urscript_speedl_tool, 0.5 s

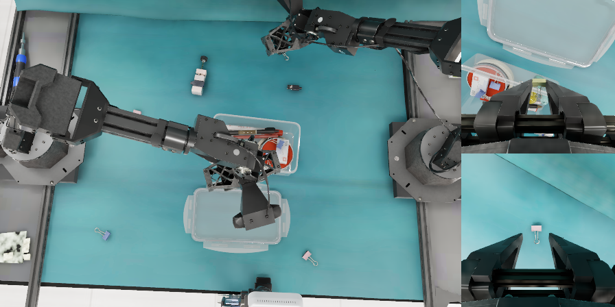R 133 899 516, -17 91 37, 90 -1 43, 37. L 16 869 162, -3 100 2, -96 -2 -27, 18. Camera 969, 0 97 24, 100 0 0

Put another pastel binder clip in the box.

speedl(in_tool([0.000, 0.000, 0.000, 0.00, 0.00, 0.00]), a=5) # right
rq_move(107) # right
speedl(in_tool([-0.035, -0.101, -0.023, 0.00, 0.00, 0.43]), a=5) # left
rq_move(255) # left
